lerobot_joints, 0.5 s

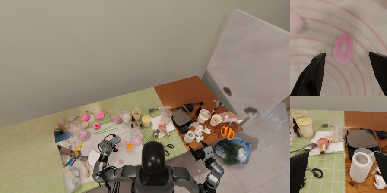R joints 10 -40 -90 -42 53 72 69, 176 -268 236, 87 42 -24, 43 -90 -2, 82. L joints 0 75 13 -14 -9 50 -72, 205 297 22, 18 -25 -95, -75 -66 3, 58. Camera -110 37 1085, 62 3 -78, 4 -100 -1
{"right_j1.pos": 9.7, "right_j2.pos": -40.2, "right_j3.pos": -90.4, "right_j4.pos": -42.4, "right_j5.pos": 52.5, "right_j6.pos": 72.4, "right_j7.pos": 68.8, "right_grip.pos": 100, "left_j1.pos": -0.4, "left_j2.pos": 74.7, "left_j3.pos": 13.4, "left_j4.pos": -14.2, "left_j5.pos": -9.0, "left_j6.pos": 49.8, "left_j7.pos": -72.1, "left_grip.pos": 71}

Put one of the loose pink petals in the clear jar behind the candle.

{"right_j1.pos": 9.7, "right_j2.pos": -40.2, "right_j3.pos": -90.4, "right_j4.pos": -42.4, "right_j5.pos": 52.5, "right_j6.pos": 72.4, "right_j7.pos": 68.8, "right_grip.pos": 100, "left_j1.pos": -2.8, "left_j2.pos": 74.1, "left_j3.pos": 8.7, "left_j4.pos": -12.7, "left_j5.pos": -9.8, "left_j6.pos": 48.6, "left_j7.pos": -68.1, "left_grip.pos": 56}
